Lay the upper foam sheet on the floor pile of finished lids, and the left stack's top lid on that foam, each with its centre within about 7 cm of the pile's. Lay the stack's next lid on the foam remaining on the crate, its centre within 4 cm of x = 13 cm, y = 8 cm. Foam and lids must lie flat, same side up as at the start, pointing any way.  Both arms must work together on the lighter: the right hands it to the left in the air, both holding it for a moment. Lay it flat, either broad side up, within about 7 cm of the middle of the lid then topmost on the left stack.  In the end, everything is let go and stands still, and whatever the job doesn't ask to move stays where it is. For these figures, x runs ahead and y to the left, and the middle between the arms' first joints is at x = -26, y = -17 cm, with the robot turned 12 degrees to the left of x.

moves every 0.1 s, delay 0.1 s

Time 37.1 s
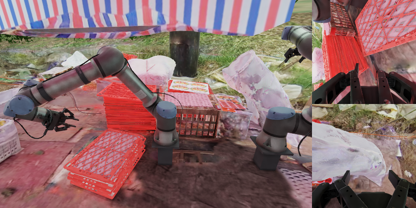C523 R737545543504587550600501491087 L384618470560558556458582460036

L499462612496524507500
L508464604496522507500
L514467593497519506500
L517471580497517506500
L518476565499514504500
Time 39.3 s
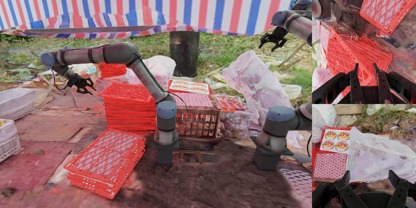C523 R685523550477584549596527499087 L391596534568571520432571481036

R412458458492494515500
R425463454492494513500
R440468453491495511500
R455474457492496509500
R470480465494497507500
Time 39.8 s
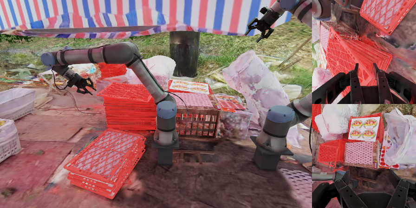C523 R648505530454582534588548503087 L391596534568571520432571481036

R482487477496498504500
R493494490
R499498498
hold
hold
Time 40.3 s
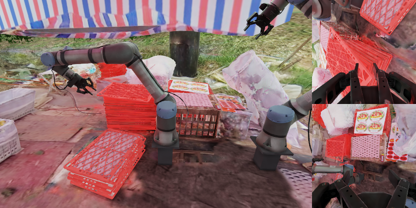C523 R643502524451582530586551502087 L391596534568571520432571481036

hold
R497506503
R491523510498501497500
R481548519496502493500
R471573525495504488500
R464595526495505485500
R460611522497506483500
R461622516499506481500
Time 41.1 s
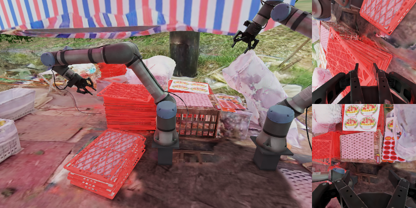C523 R631535534468591527594535494087 L391596534568571520432571481036

R465625508503506481500
R472625500506505481500
R480617494510504483500
R489605492512502485500
R496589492513501488500
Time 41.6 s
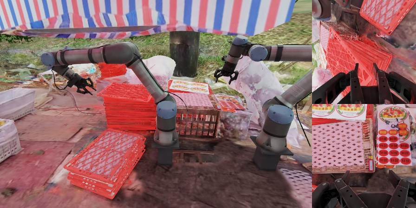C523 R619585535495593536599510489087 L391596534568571520432571481036

R501571493512500491500
R503552494510499494500
R503530497506499497500
R502513499503500499500
R500503500
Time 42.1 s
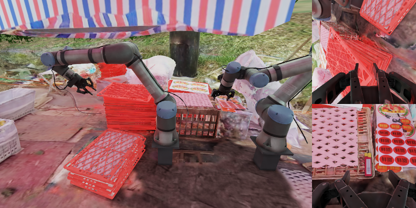C523 R620611532505587549599500490087 L391596534568571520432571481036

hold
hold
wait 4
R501503501500500500490 L500502501501500496500
R501506501500499500490 L501504501503500491500
R501508502500499500481 L501507502506501486500
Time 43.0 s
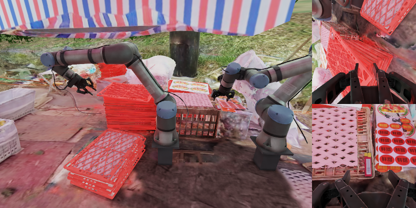C523 R620612533505587550599500490077 L391597534571567520435574482036

R500508501500499500491 L501508501508501483500
R500508501500500500482 L501509501508501482500
R500508501500500500491 L501509501508500482500
R500508502500500500481 L501509501508501482500
R501508502500500500490 L501509502508501482500
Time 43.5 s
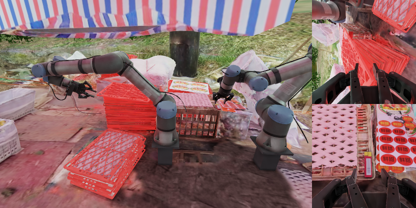C523 R620616533505586550600500490058 L392600535587542526458590493036

R501508502500500500482 L501509501508501481500
R501508501500500500492 L501509501508501481500
R500508501500500500487 L500509501508501481500
R500507501500500500494 L500509502508501482500
R500507501500500500493 L502507507506500487500
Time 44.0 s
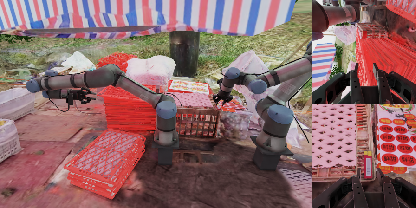C523 R620620533505586550600500490034 L392604536595512528486599505036

R500507501 L504504512504500491500
R500507500 L506501515503500494500
R500506500 L505501513502501495500
R500506500 L505500513502500497493
R500506500 L504499514500500499493
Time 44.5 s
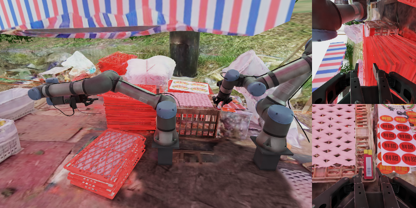C523 R620623534505586550600500490033 L394606541596500527497599510036

R500507500 L505498516500500500494
R500506500 L505498514
R499506500 L505498513500500500493
R499506501 L504498511500500500493
R500504500500500500467 L503497508500500500471
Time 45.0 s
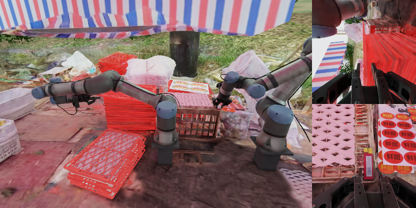C523 R620625534505586550600500490033 L396606547596500527497599510026

R500501500500500500467 L501496503500500501478
R500499500500500500468 L500497500500500501480
R500499501500500500476 L500498500500500501490
R499499501500500500476 L500498500500500500491
R499499500500500501476 L500498500500500500491
